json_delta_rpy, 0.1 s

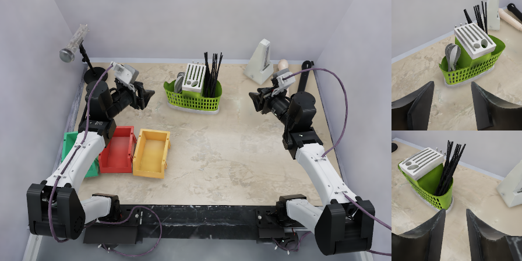R 368 -193 279, 86 50 -10, 51 -86 -1, 30. L 382 184 279, 81 -57 -14, -58 -81 -2, 50. Camera -152 11 975, 47 0 -88, 1 -100 0

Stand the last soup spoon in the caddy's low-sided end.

{"right": {"grip": 0.36}, "left": {"position": {"x": -1.9, "y": 1.1, "z": 1.4}, "rotation": {"roll": -0.4, "pitch": -0.3, "yaw": 0.4}}}
